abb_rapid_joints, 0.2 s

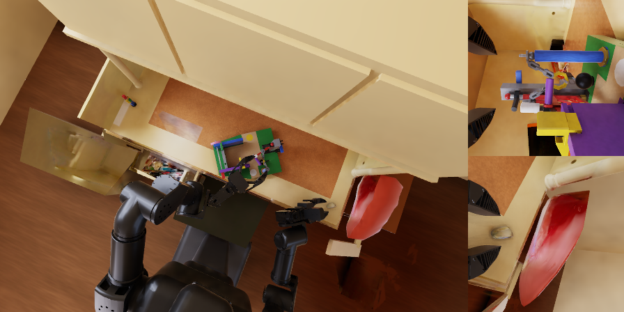R joints -6 -14 9 -112 -49 26 -86, 469 -385 43, 43 -75 -50, -86 -50 0, 40. L joints -124 6 -164 -122 -75 66 -50, 525 -28 200, 86 -48 -17, 49 87 1, 70. Camera 413 46 1126, 11 4 -99, 38 -93 0
T_ROB_R: MoveAbsJ [-5.6,-14.5,8.6,-112.5,-49.1,26.1,-86.4], vmax, fine, tool0;
T_ROB_R: g_MoveTo 40.2;
T_ROB_L: MoveAbsJ [-123.6,6.1,-163.8,-122.4,-74.8,66.4,-50.0], vmax, fine, tool0;
T_ROB_L: g_MoveTo 69.7;

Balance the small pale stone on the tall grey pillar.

T_ROB_R: MoveAbsJ [-5.7,-14.3,8.1,-112.3,-49.1,26.4,-86.1], vmax, fine, tool0;
T_ROB_R: g_MoveTo 41.3;
T_ROB_L: g_MoveTo 70.3;
